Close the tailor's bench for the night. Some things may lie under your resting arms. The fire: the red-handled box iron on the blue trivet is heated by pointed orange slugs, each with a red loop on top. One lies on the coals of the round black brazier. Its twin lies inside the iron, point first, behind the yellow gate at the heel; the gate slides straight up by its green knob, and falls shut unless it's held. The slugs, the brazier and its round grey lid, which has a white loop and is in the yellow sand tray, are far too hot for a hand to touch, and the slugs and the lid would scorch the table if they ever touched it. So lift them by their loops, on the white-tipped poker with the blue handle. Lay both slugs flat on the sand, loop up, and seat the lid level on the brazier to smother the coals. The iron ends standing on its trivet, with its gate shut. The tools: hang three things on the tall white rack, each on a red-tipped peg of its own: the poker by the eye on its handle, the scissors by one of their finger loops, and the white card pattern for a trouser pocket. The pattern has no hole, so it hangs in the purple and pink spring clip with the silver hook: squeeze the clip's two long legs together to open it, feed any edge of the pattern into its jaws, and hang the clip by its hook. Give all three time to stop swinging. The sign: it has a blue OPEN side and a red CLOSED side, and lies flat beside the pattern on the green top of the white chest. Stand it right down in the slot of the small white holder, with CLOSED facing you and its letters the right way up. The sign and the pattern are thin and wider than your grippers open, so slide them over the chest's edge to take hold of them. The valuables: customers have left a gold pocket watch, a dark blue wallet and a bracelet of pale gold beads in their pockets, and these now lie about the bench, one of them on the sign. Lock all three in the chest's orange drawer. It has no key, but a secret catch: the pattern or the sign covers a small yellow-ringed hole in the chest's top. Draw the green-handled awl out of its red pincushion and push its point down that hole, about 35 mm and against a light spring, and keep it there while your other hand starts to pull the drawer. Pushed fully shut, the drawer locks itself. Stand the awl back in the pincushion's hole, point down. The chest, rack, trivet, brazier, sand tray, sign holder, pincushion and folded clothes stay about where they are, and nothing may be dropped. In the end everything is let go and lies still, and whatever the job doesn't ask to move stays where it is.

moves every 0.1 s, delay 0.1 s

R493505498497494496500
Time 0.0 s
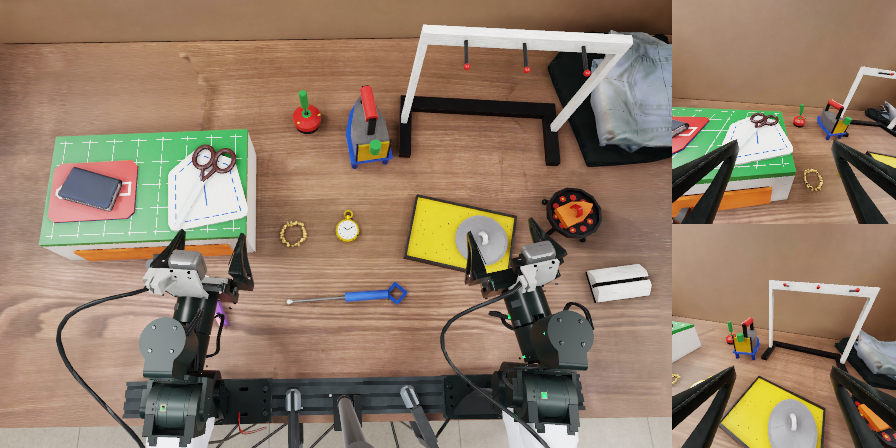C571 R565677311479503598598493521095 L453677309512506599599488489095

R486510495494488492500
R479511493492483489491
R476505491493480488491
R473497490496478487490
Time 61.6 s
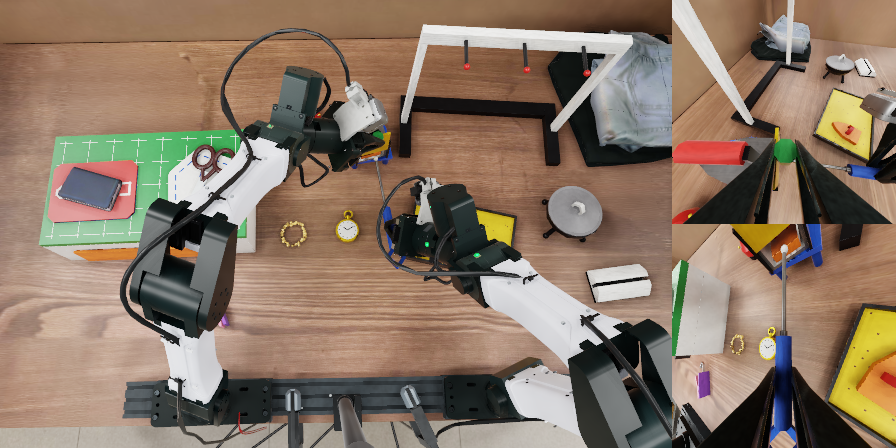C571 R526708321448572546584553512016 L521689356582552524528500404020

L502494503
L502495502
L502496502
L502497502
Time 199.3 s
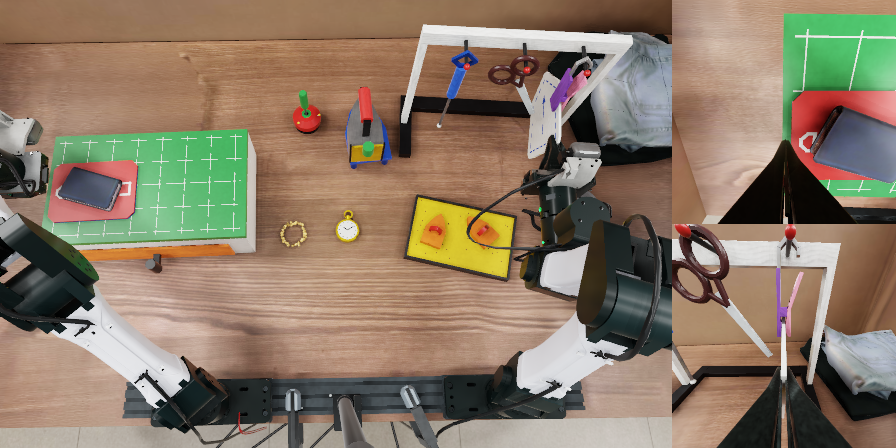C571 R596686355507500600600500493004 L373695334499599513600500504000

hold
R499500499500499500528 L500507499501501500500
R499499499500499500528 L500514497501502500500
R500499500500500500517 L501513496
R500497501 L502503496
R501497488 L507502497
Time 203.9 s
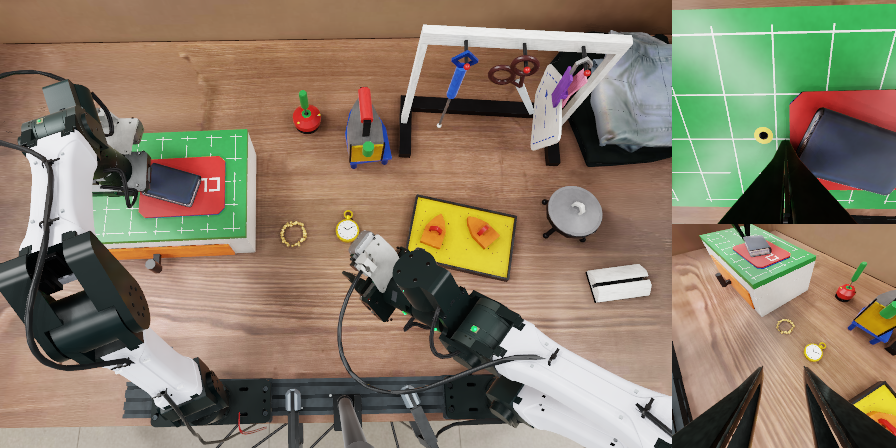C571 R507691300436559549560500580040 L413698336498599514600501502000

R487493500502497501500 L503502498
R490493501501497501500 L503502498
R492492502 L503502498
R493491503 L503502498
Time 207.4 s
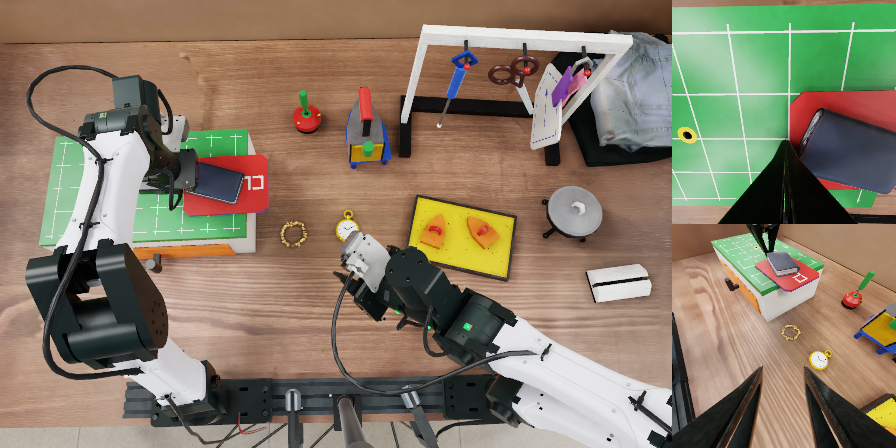C571 R504690299433558547557500582040 L432698337499599513600501502000

L502498500
L501498500
L501498500
L501498500
L501498501
L501498501
L500498501
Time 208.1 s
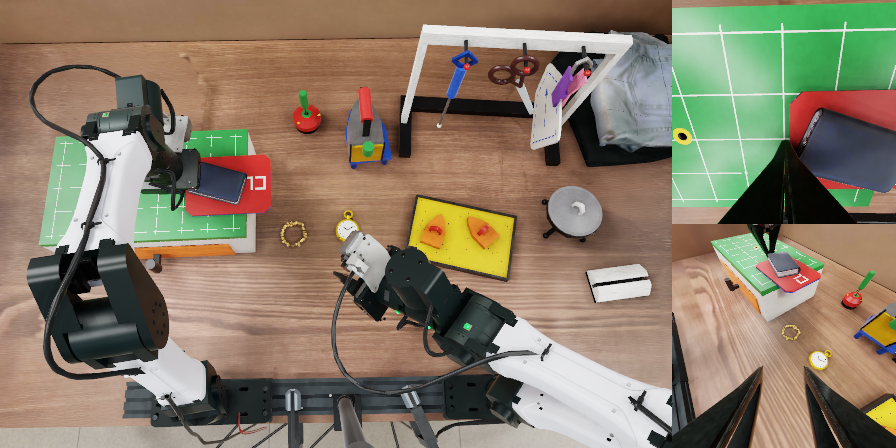C571 R504690299433558547557500582040 L433698337500599513600500501000

L499498501
L499498501
L499498501
L499498501
L499498501
L499498501
L499498501
L499498501
L499498501
L499498501
L499498501
L499498501
L499498501
L499498501
L499498501
L499498501
L499498501
L499499501
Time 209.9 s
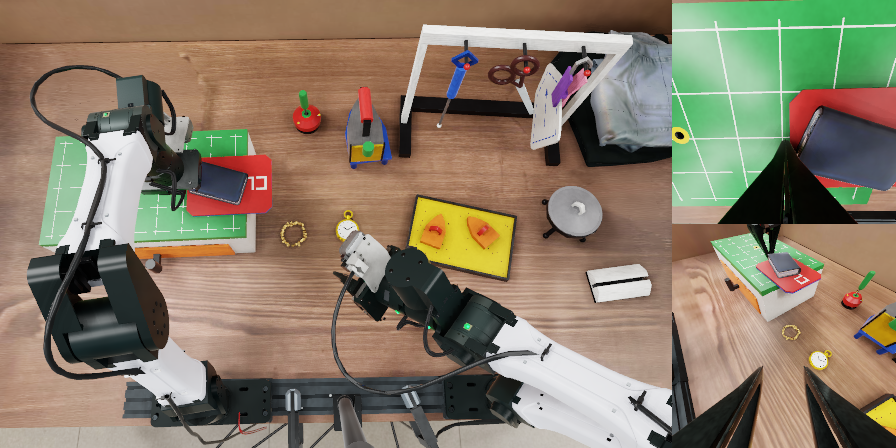C571 R504690299433558547557500582040 L434698337500599512600500501000

L499499501
L492497500
L485496500501499501500
L486486500
L487479499
L500468507503502501514
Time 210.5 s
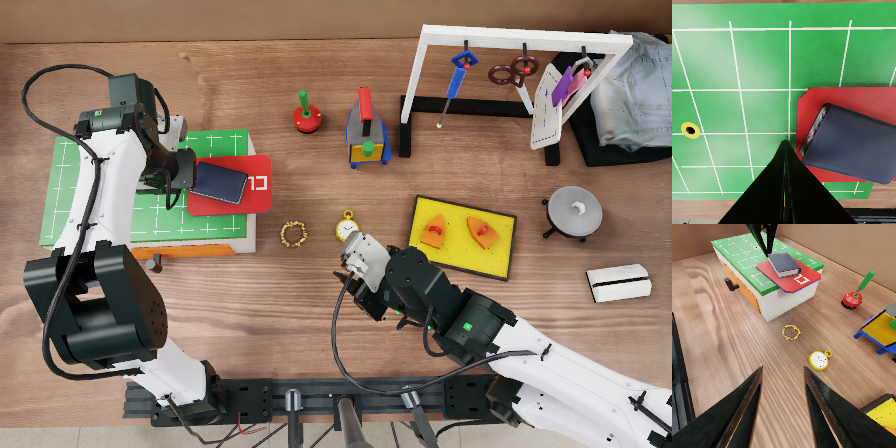C571 R504690299433558547557500582040 L432696336500599512600500502000

L511461514505504500507
L522468522507505500510
L531481526508506499505
L536493525506506499505
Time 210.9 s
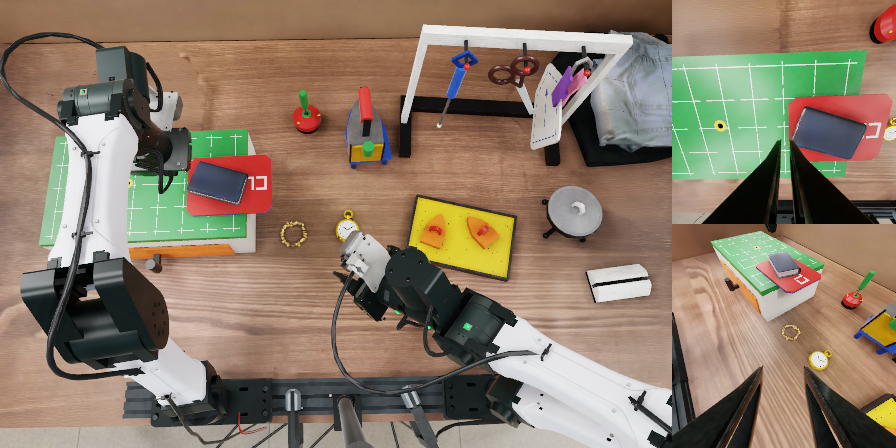C571 R504690299433558547557500582040 L435684341500598518600500499011

L526500519503503499500
L525503523503503499511
L527507526503503499511
L533508530504504499505
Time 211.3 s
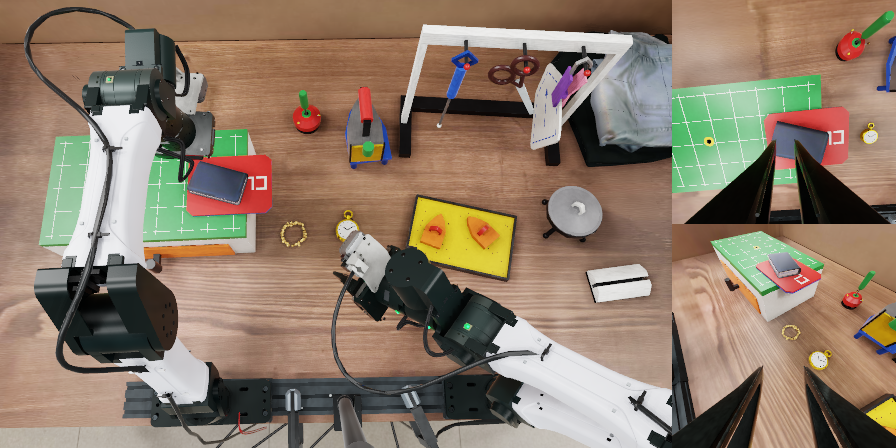C571 R504690299433558547557500582040 L445679347502597526600500493021

L526510523503503499500
L526511523503503499511
L528512525503503499511
L534513530504505499506
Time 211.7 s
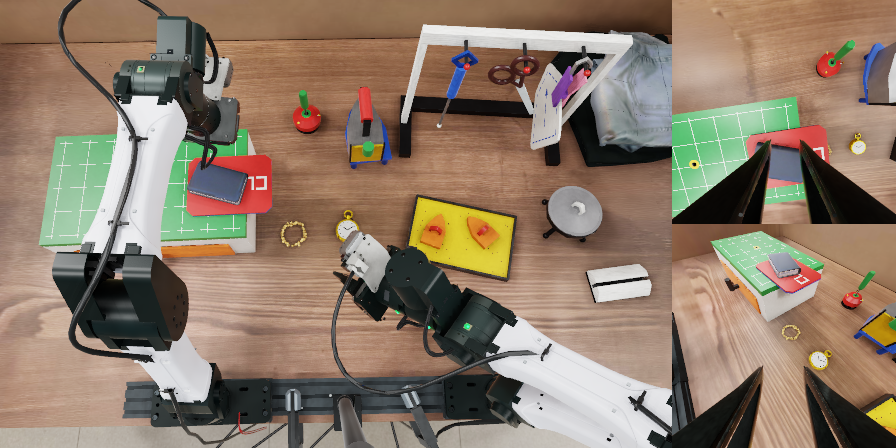C571 R504690299433558547557500582040 L454678355505595532599499488031

L526514523502504500500
L525516523502503500509
L527517526504503500509
L533519529505504500500
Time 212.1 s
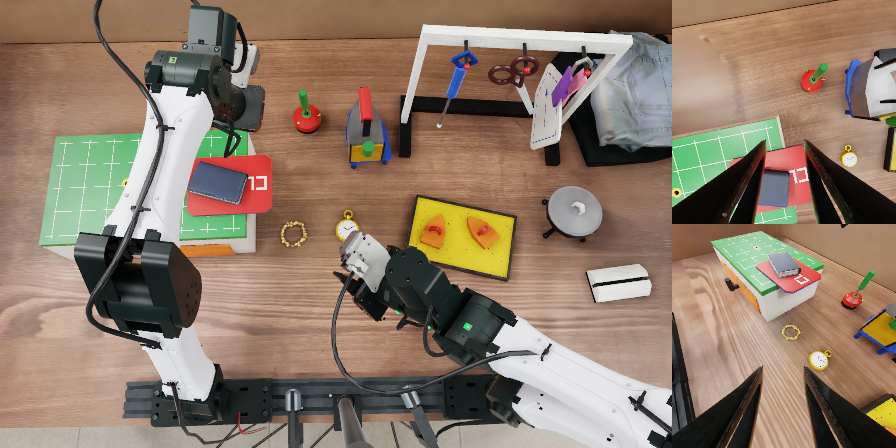C571 R504690299433558547557500582040 L464679362508592538598499482041

L526520521502503501500
L525522521502503501500
L525522525503503501500
L526523526504504501500
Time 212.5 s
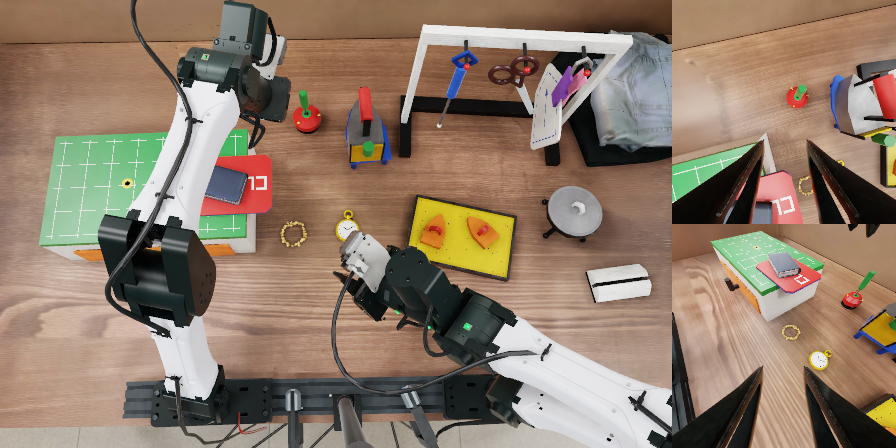C571 R504690299433558547557500582040 L474681370512589543597498477043

L524525522502503502500
L516527517501502502500
L510527515
L505527513
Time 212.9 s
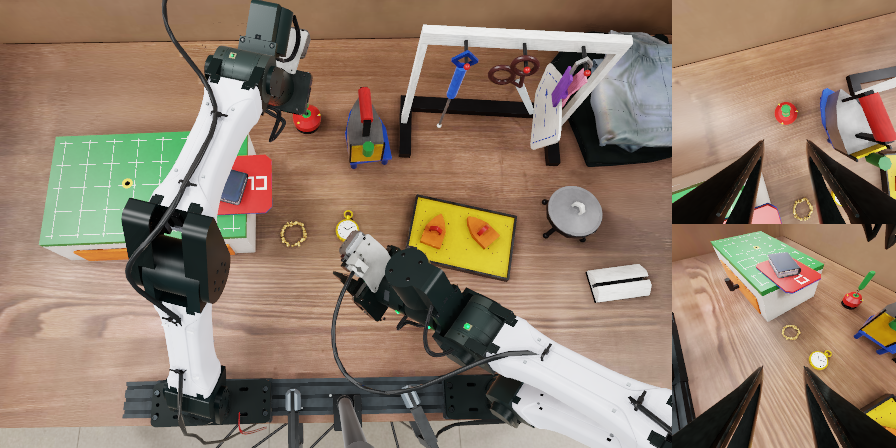C571 R504690299433558547557500582040 L482684376515587547596498472043

L503528510498499503500
L503526510
L503523509499500502500
L503522509
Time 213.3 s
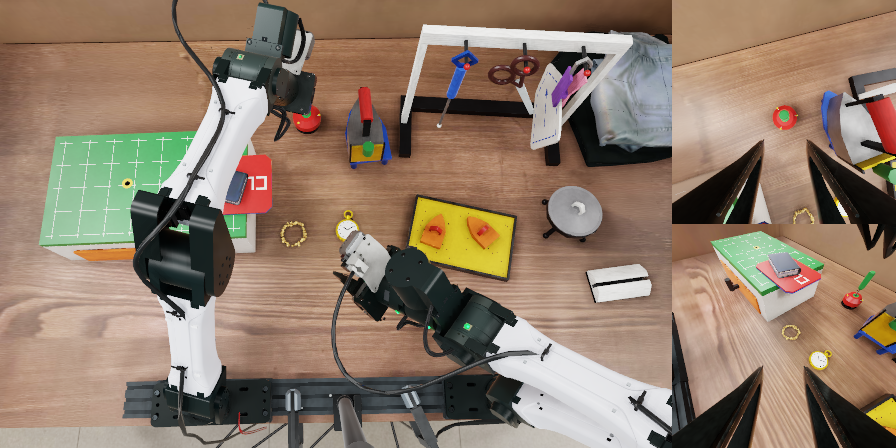C571 R504690299433558547557500582040 L483688378515587547596498472043

L503523509
L503524508
L503521507
L502518505
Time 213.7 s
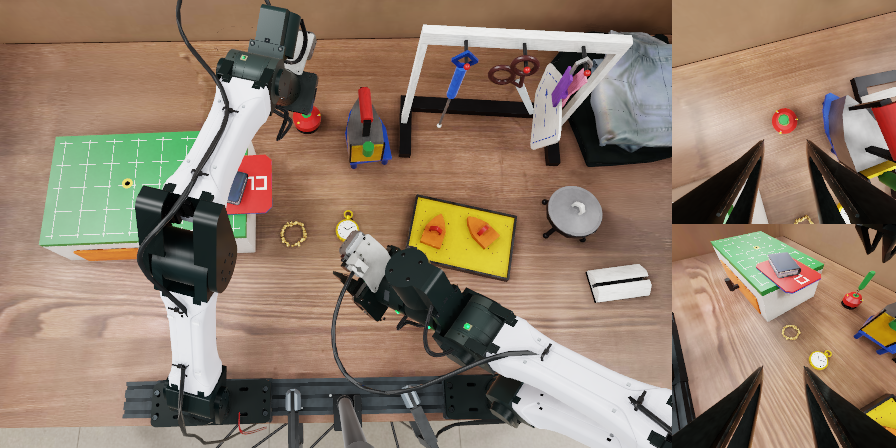C571 R504690299433558547557500582040 L484690379516587547596498472043

L501516505
L501515505
L501516504
L500516504
L500515502
